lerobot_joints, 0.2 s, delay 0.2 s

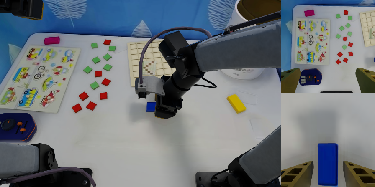R joints 29 92 45 -31 -20 -58, 222 -39 17, 0 40 -92, 100 -1 -1, 43. L joints 12 76 97 -85 6 11, 269 268 299, 44 0 -90, -2 -100 -1, 83. Camera -81 -12 539, 55 4 -83, 4 -100 -3
{"right_j1.pos": 29.2, "right_j2.pos": 92.1, "right_j3.pos": 45.0, "right_j4.pos": -31.4, "right_j5.pos": -19.8, "right_j6.pos": -57.7, "right_grip.pos": 45, "left_j1.pos": 11.6, "left_j2.pos": 76.5, "left_j3.pos": 96.7, "left_j4.pos": -84.6, "left_j5.pos": 5.8, "left_j6.pos": 11.5, "left_grip.pos": 88}

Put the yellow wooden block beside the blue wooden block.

{"right_j1.pos": 29.3, "right_j2.pos": 91.4, "right_j3.pos": 45.7, "right_j4.pos": -32.6, "right_j5.pos": -19.8, "right_j6.pos": -57.7, "right_grip.pos": 87, "left_j1.pos": -1.5, "left_j2.pos": 81.4, "left_j3.pos": 92.5, "left_j4.pos": -81.0, "left_j5.pos": 0.4, "left_j6.pos": 0.2, "left_grip.pos": 77}
